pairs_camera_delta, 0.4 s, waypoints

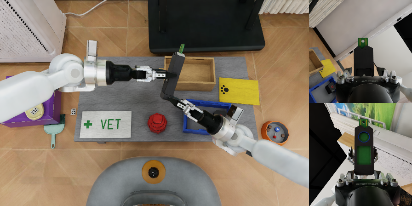R 42 -20 672, -84 -49 -24, -14 -23 96, 54. L 51 -88 655, 99 -1 13, 13 24 -96, 69. Camera 1198, 0 -34 -94

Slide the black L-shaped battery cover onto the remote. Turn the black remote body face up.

R: position x=-7 y=+4 z=+19 rotation rx=-2.1 ry=+7.7 rz=-2.9 grip=-41 | L: position x=-49 y=+0 z=-2 rotation rx=-0.5 ry=-1.8 rz=+0.2 grip=+1
